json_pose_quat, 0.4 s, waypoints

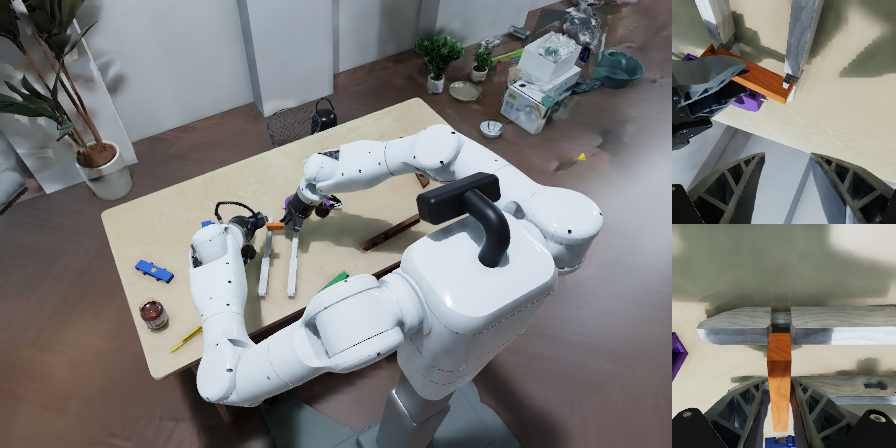R 541 137 44, 22 45 -87, -89 45 1, 12. L 556 211 96, 65 -53 -55, 31 84 -44, 30. Camera -277 364 1099, 56 -27 -78, -43 -90 0
{"right": {"position": [0.541, 0.137, 0.044], "rotation": [0.217, -0.507, 0.823, 0.137], "gripper": 0.012}, "left": {"position": [0.556, 0.211, 0.096], "rotation": [0.387, 0.058, 0.878, -0.275], "gripper": 0.030}}

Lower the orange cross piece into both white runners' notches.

{"right": {"position": [0.539, 0.137, 0.037], "rotation": [0.216, -0.507, 0.823, 0.138], "gripper": 0.000}, "left": {"rotation": [0.387, 0.058, 0.878, -0.274], "gripper": 0.031}}
